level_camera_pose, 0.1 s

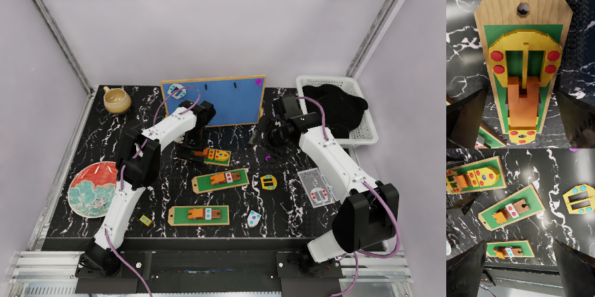R 135 717 440, -26 89 37, 86 39 -33, 78. L -66 874 530, -11 99 3, 15 -1 99, 84. Camera 889, 2 84 54, 100 -2 0
R534679360474589537586539467078 L483719382489599503515499599084

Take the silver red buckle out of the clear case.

R536681360475589537588537469038 L483716381487599500515502599084
